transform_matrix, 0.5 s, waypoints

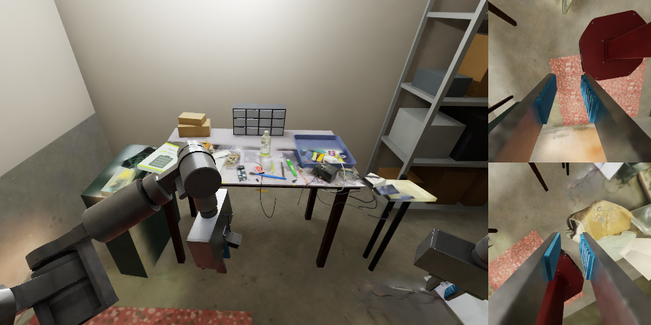R 315 -420 144, 21 -16 -97, -60 -80 0, 23. L 387 48 135, -1 -13 -99, -99 17 -1, 30. Base. Camera 55 1 643, 83 0 -56, 0 -100 0
right matrix: 0.773 -0.599 0.210 0.315 -0.579 -0.801 -0.155 -0.420 0.261 -0.002 -0.965 0.144; gripper: 0.023
left matrix: -0.171 -0.985 -0.013 0.387 -0.977 0.171 -0.131 0.048 0.131 -0.009 -0.991 0.135; gripper: 0.030
base: 0.000 0.000 0.000

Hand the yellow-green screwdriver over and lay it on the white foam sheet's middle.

right matrix: 0.772 -0.600 0.211 0.316 -0.580 -0.800 -0.154 -0.420 0.261 -0.004 -0.965 0.145
left matrix: -0.171 -0.985 -0.013 0.387 -0.976 0.171 -0.131 0.047 0.132 -0.010 -0.991 0.136; gripper: 0.029
base: 0.024 -0.001 0.022
